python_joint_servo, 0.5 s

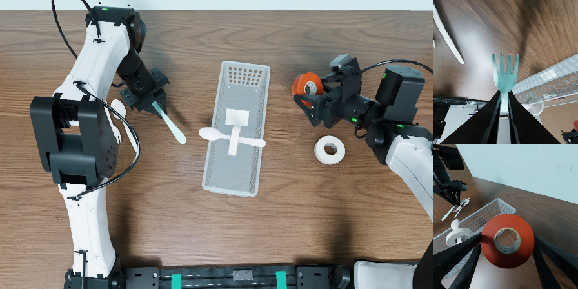R joints -6 89 48 2 -45 -18, 402 -182 170, 64 63 -44, 63 -76 -18, 74. L joints -6 135 119 -91 21 -39, 385 156 99, -29 -32 -90, 61 -79 8, 13. Camera 54 25 792, 34 0 -94, 0 -100 0
right.servo_j([-0.113, 1.552, 0.840, 0.031, -0.778, -0.318])
right.gripper.move(0.074)
left.servo_j([-0.103, 2.359, 2.073, -1.583, 0.366, -0.675])
left.gripper.move(0.013)

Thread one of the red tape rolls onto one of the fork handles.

right.servo_j([0.141, 1.511, 0.757, 0.508, -1.115, -0.158])
right.gripper.move(0.050)
left.servo_j([-0.117, 2.175, 1.940, -1.543, 0.778, -1.250])
left.gripper.move(0.000)
